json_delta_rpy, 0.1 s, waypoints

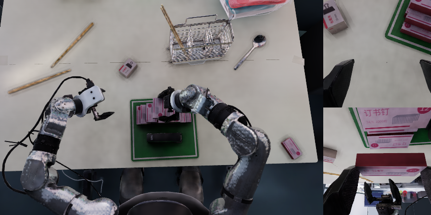R 310 5 107, -2 57 -82, -100 2 3, 68. L 333 180 88, 29 -64 -71, -91 -41 0, 78. Camera 149 7 863, 21 -1 -98, -1 -100 1

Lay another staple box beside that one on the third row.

{"right": {"position": {"x": -1.9, "y": 4.5, "z": -11.8}, "rotation": {"roll": 0.9, "pitch": -0.4, "yaw": 1.3}, "grip": 0.68}, "left": {"position": {"x": 0.2, "y": 0.1, "z": 0.0}, "rotation": {"roll": 0.3, "pitch": 0.0, "yaw": -0.2}, "grip": 0.96}}
